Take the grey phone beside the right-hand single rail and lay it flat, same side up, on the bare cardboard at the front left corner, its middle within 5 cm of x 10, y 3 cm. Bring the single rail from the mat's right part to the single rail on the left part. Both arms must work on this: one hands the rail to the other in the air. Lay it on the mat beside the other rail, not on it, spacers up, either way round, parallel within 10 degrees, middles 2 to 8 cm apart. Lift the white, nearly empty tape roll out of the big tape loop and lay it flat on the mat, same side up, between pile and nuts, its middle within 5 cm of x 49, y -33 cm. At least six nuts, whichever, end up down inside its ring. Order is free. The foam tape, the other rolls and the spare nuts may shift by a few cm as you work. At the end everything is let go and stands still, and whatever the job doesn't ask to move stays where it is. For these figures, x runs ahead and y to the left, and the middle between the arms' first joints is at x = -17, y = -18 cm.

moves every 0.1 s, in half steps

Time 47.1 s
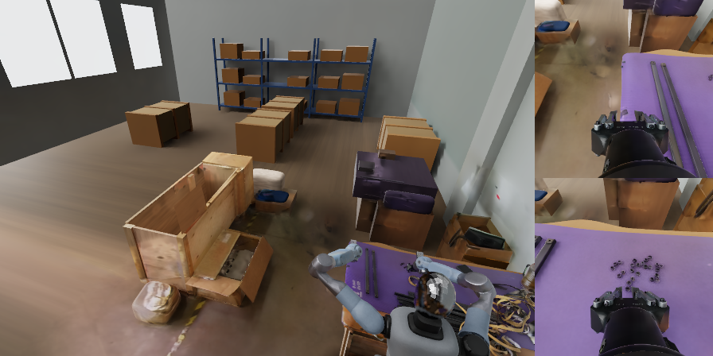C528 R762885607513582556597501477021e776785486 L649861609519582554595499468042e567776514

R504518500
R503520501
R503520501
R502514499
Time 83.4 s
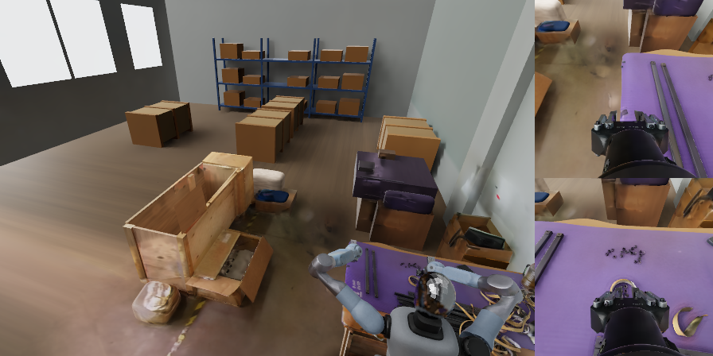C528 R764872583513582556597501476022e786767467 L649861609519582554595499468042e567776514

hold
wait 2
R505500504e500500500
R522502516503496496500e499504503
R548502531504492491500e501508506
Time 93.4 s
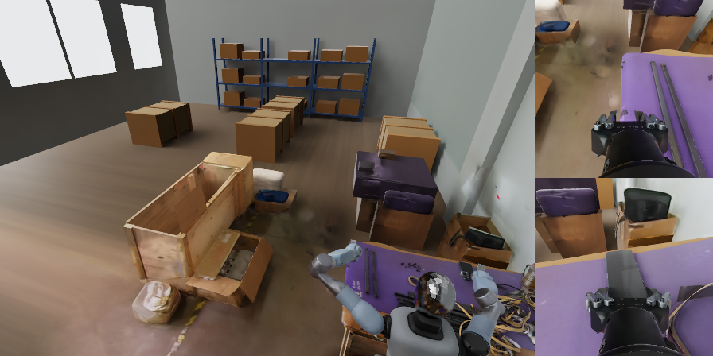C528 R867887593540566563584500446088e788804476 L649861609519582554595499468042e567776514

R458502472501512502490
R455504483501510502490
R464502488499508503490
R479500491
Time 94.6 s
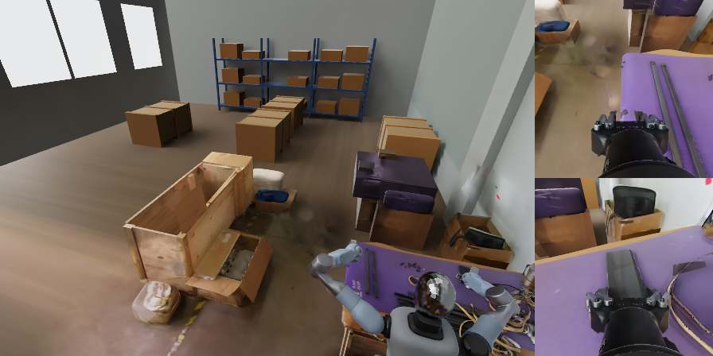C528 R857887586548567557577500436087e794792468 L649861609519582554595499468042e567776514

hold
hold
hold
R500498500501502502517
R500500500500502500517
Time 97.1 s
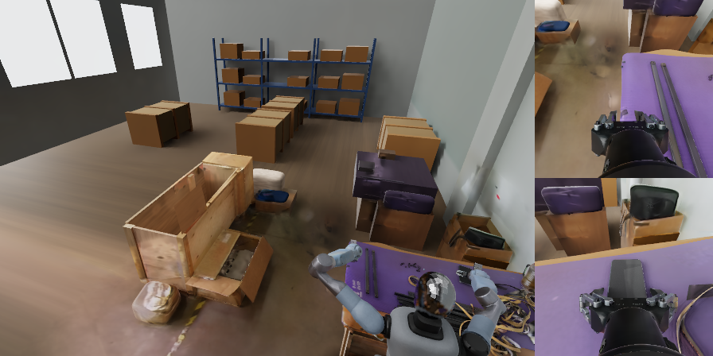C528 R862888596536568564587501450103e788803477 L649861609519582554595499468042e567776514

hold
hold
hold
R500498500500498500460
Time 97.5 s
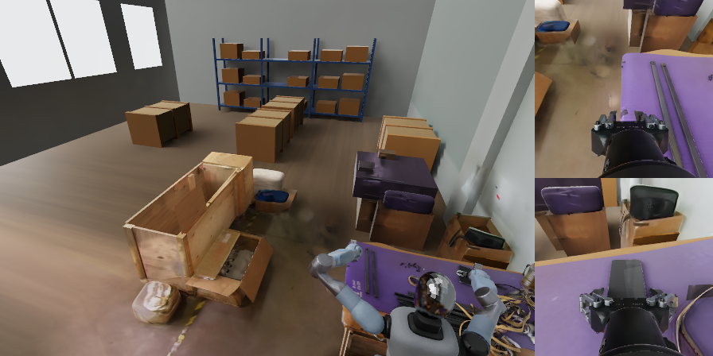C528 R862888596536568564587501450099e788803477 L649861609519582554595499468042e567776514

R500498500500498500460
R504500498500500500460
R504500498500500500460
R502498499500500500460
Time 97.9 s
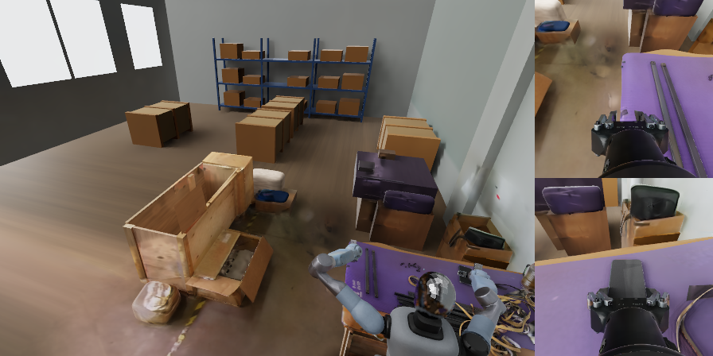C528 R862888596536568564587501451084e788803476 L649861609519582554595499468042e567776514

R500498500500500500460
R497458495
R494414489
R491384487
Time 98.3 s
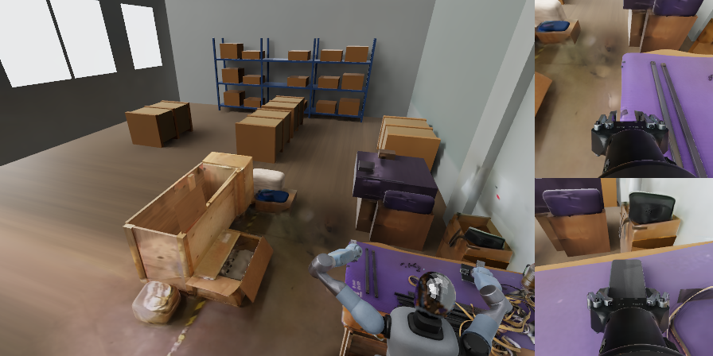C528 R863877594537568564586500450084e791794472 L649861609519582554595499468042e567776514

R480390484
R473400478
R475396479
R484434491
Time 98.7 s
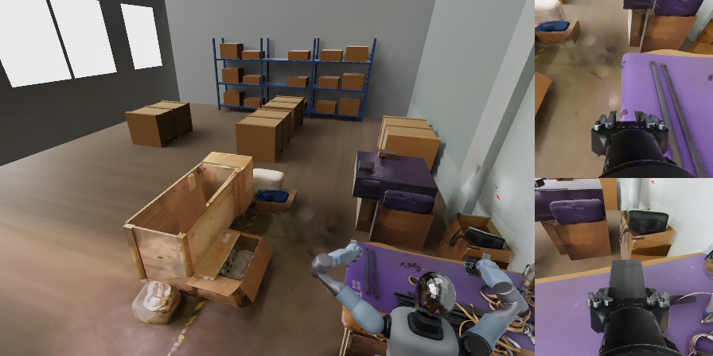C528 R860857590536568564587501450084e794779464 L649861609519582554595499468042e567776514

R491476500
R493504499
R497502499
hold
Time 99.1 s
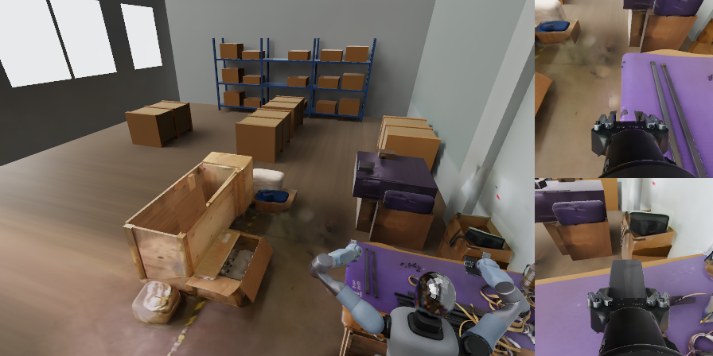C528 R858857589536568564587501451084e794778463 L649861609519582554595499468042e567776514

R501496502
R501496502
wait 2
R489500506500498500490e497498504
R453506523499492498490e495496507
R399514545497480499490e489492513
R337524564496470502490e482488521
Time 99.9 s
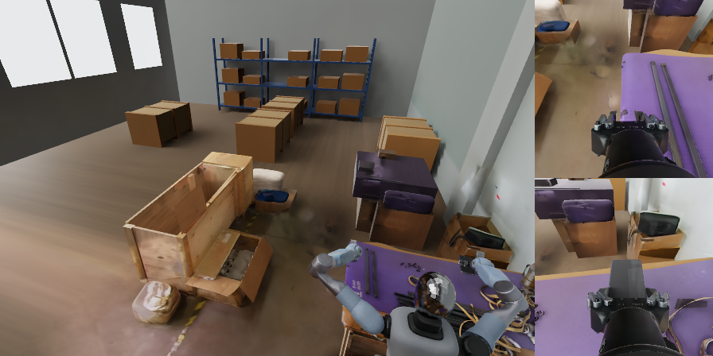C528 R847858595531568566591499458084e793777464 L649861609519582554595499468042e567776514

R290526569498462501490e476482524
R247530565497454499490e471478527
R205534551496446497490e469476530
R172532527497442499490e463474533
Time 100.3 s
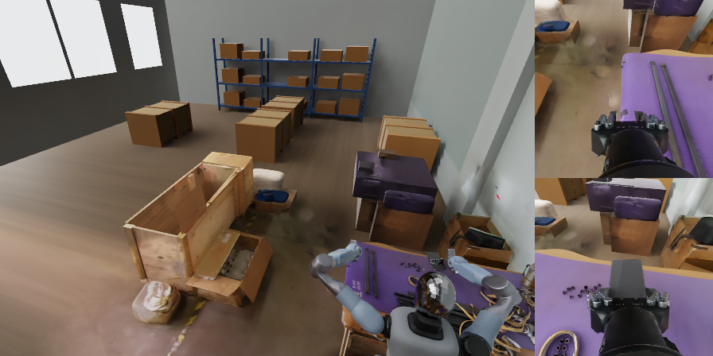C528 R796862607510568572599497489084e787773470 L649861609519582554595499468042e567776514

R290522505498464501490e478484518
R280520483498460501490e476484519
R226518458501448497490e467478522
R265516462498456501490e471482522
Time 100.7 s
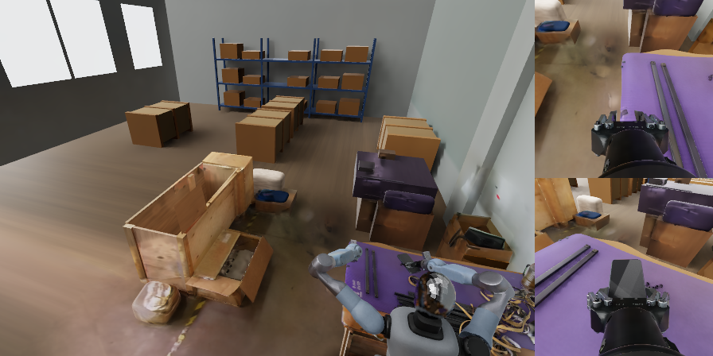C528 R747866604488568572598496520084e781768474 L649861609519582554595499468042e567776514

R267518432498454501490e470482520
R245514396502446499490e465478519
R277516406496456502490e469484519
R298516381496458502490e470484516
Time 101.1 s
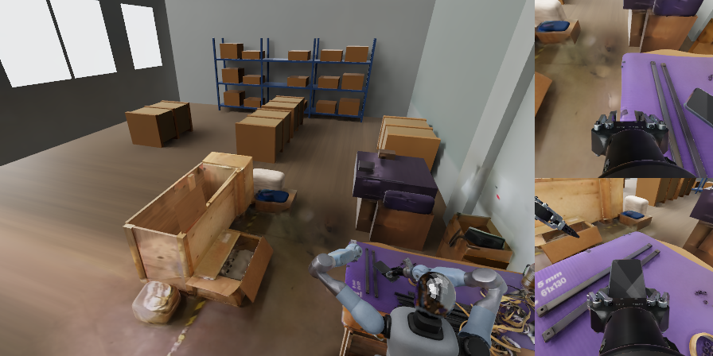C528 R705867588467568566587496548084e775765478 L649861609519582554595499468042e567776514

R287510346501450502490e466480516
R318512366497456504490e470484516
R349512356496460502490e473486512
R346504330499456503490e468482512
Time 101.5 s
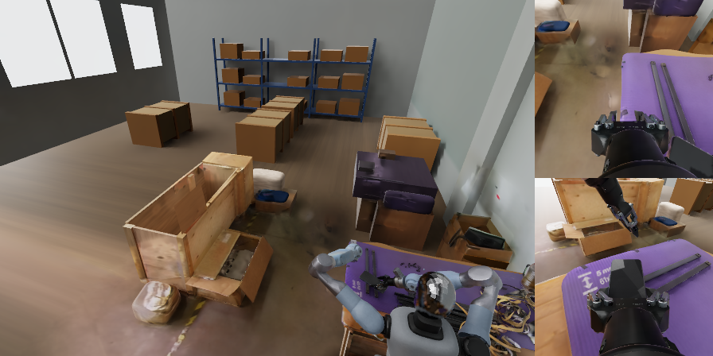C528 R671868561449567554569496572084e769762481 L649861609519582554595499468042e567776514

R315506272494444506490e459480517
R364506291495452503490e465484512
R406502328497462504490e472488511
R436502367496472505490e479490507
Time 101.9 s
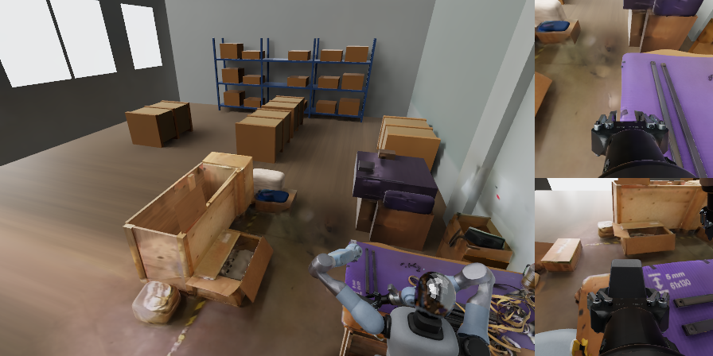C528 R645869524433566534544499590084e762759483 L649861609519582554595499468042e567776514

R467502416496484502490e488494504
R486500465498492501490e496498502
R496500488
R498500496
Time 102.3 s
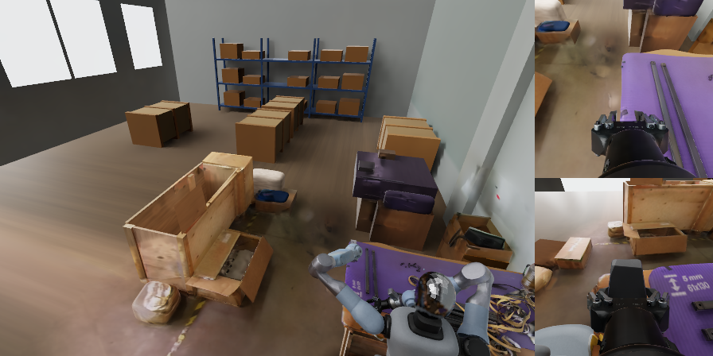C528 R642869517431566529540500592084e761758484 L649861609519582554595499468042e567776514

hold
hold
R499524498
R499548498
R503558496e512564532
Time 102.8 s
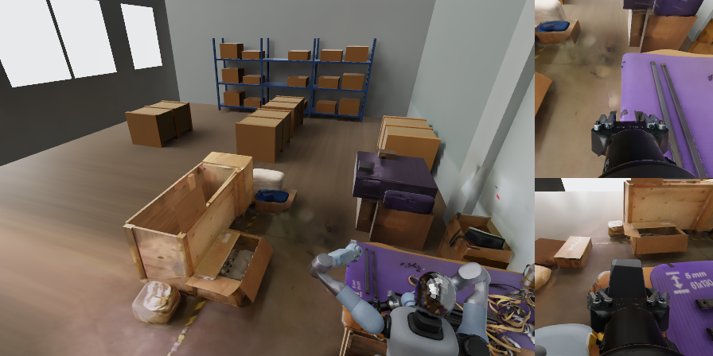C528 R642874517431566529539500592084e760762486 L649861609519582554595499468042e567776514

R502548499e524570524
R500536500
R498520501
R500518500e519540506
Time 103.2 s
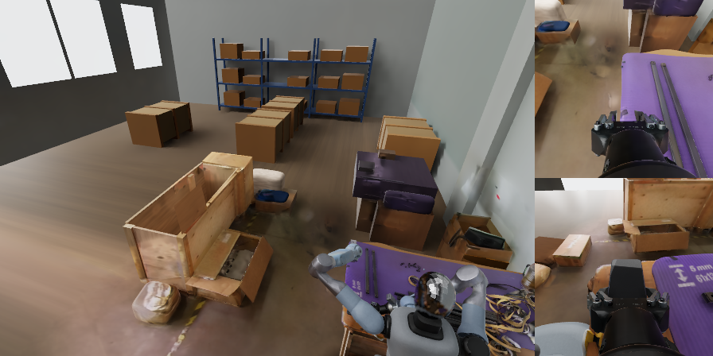C528 R642881517431566529539500592084e763771490 L649861609519582554595499468042e567776514

R498518501e523550506
R499518498
R497514499
R500516500
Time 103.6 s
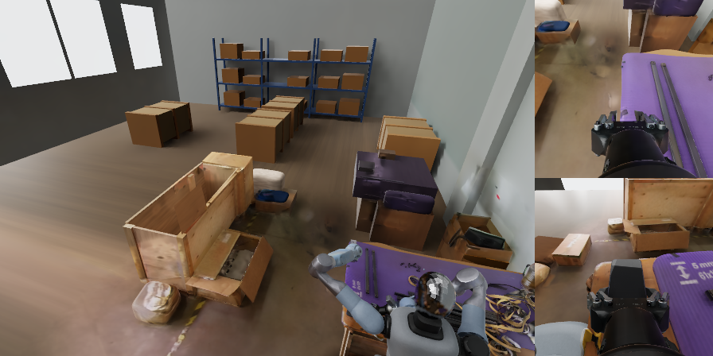C528 R642884517431566529539501592084e766778491 L649861609519582554595499468042e567776514

R500518500e517542502
R500518500e523548501
R498508501
hold
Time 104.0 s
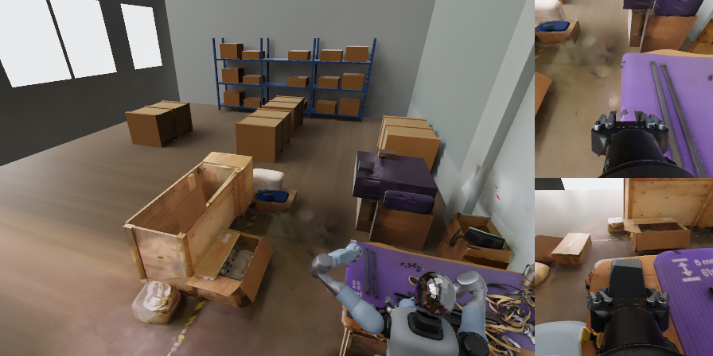C528 R642886517431566529539501592084e768783491 L649861609519582554595499468042e567776514

hold
hold
R500500500499500498521
R500500500500500500521
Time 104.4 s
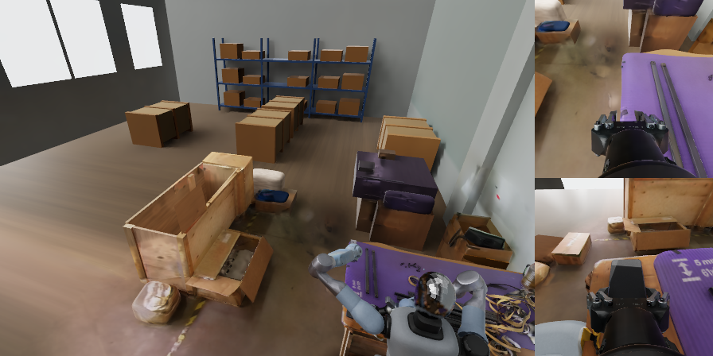C528 R642886517431566529539501592091e768783491 L649861609519582554595499468042e567776514

R500500500500500500519
R502504499499500498507
R504504498
hold
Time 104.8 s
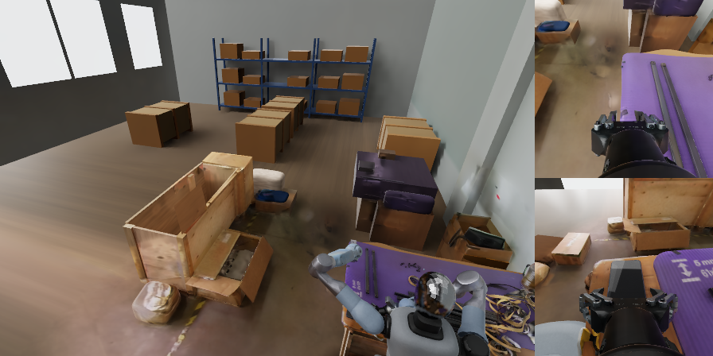C528 R642886517431566529539501592103e769782490 L649861609519582554595499468042e567776514

hold
R506460494
R511420494
R518396488
R529402482e551444434
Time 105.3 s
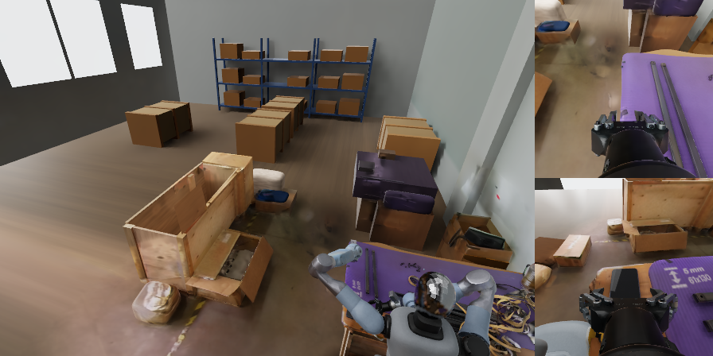C528 R645874516431567529540501592103e773774485 L649861609519582554595499468042e567776514

R535404477e554448426
R533404478
R519440485
R505478493
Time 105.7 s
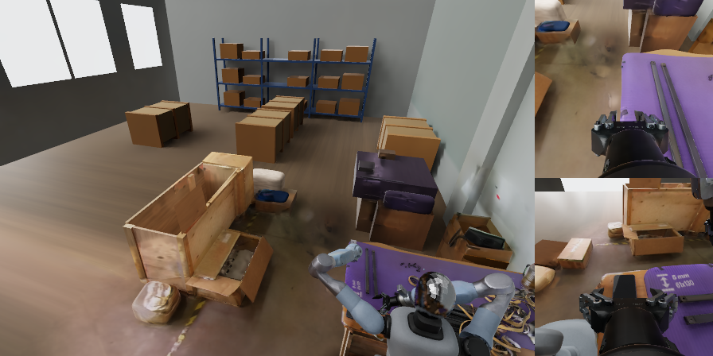C528 R651858513431566530540500592103e782765471 L649861609519582554595499468042e567776514

R499500494
hold
hold
hold
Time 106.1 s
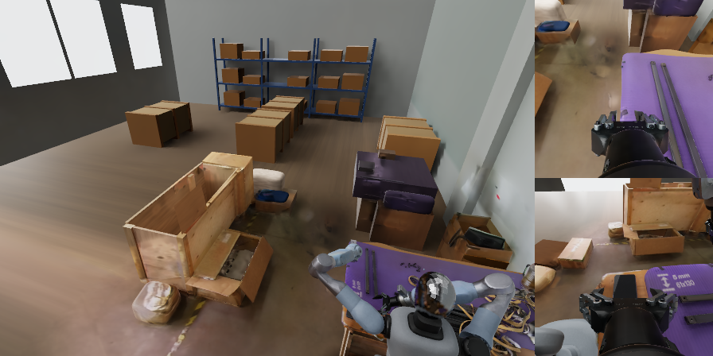C528 R651858513431566529540500592103e782765471 L649861609519582554595499468042e567776514

hold
hold
hold
hold
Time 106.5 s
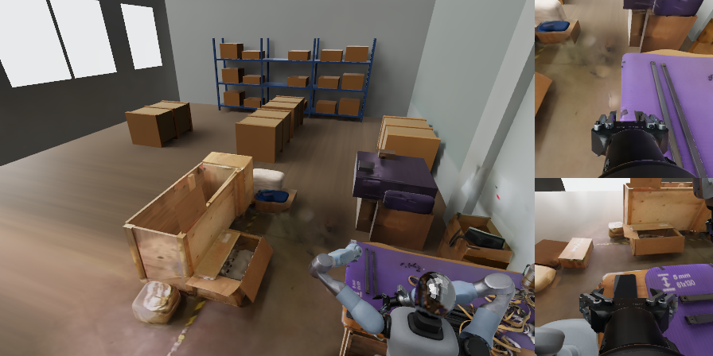C528 R651858513431566529539500592103e782765471 L649861609519582554595499468042e567776514

hold
hold
hold
hold
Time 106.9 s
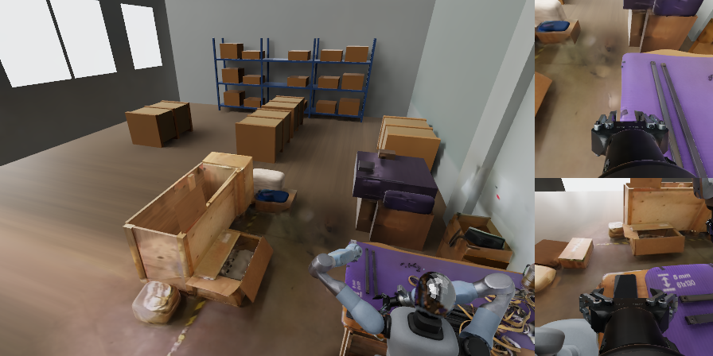C528 R651858513431566529539500592103e782765471 L649861609519582554595499468042e567776514

done
